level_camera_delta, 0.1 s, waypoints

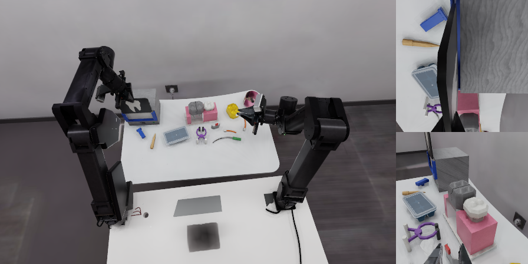R 165 770 489, -94 16 31, 31 0 95, 14. L -279 712 516, 27 96 2, -4 -1 100, 4. Camera 931, -1 89 46, 100 2 0

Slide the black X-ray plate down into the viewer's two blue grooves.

R500500501499499500501 L500504506499500499496
